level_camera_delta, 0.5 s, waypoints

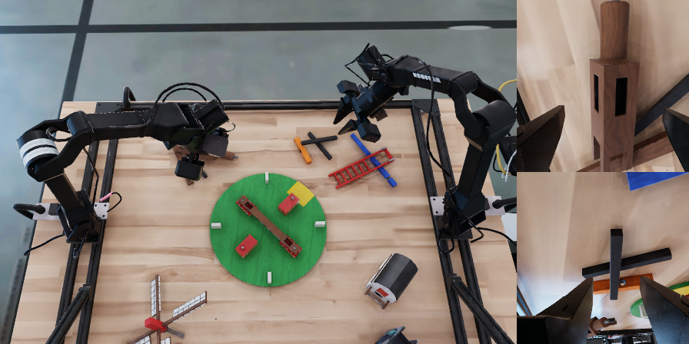R 218 965 576, -58 79 -21, 26 -6 -96, 32. L -153 948 505, 10 94 31, -25 33 -91, 68. Camera 1022, 0 91 41, 100 1 0

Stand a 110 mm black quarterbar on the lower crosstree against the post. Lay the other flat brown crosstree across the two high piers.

R472538487498497502499 L505543515501499501498
